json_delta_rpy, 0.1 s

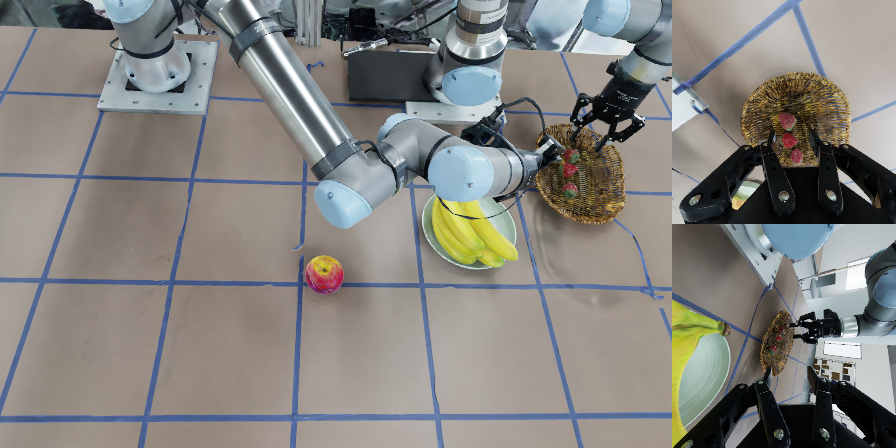R 388 439 178, -43 75 -50, -25 44 86, 59. L 227 633 75, 15 -9 -99, 50 87 -1, 55. Camera 869 13 802, -49 6 -87, 1 100 6

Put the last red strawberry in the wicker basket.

{"right": {"grip": 0.66}, "left": {"position": {"x": 0.0, "y": -0.1, "z": 4.2}, "grip": 0.63}}
